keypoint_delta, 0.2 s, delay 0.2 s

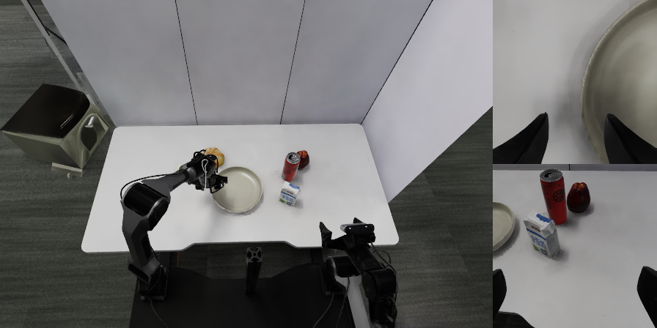R 295 824 309, -14 50 85, 99 4 14, 100. L -129 984 518, -2 99 15, 100 1 6, 41. Camera 1060, 1 84 54, 100 -2 0

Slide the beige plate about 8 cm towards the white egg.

L505523509486500495511499497
